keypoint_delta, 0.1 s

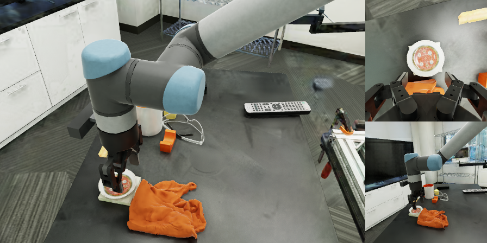R -118 509 417, 0 100 0, 31 0 95, 72. Camera 577, 1 65 76, 100 -1 0

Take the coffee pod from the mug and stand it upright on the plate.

R500495500511500538486501460
